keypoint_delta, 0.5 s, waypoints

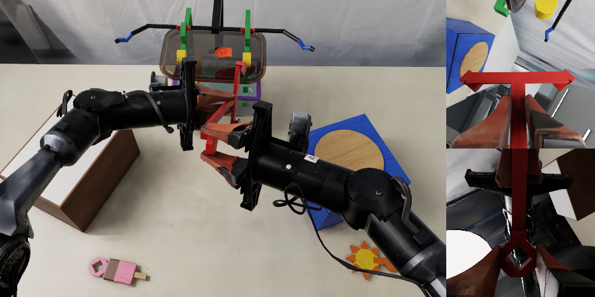R -14 477 287, -87 18 47, -7 88 -48, 38. L 7 546 411, 94 22 27, 7 -88 48, 16. Camera 849, 0 86 50, 100 0 0

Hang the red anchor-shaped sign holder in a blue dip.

R501502501499511494500489506 L471500488502479509498523487
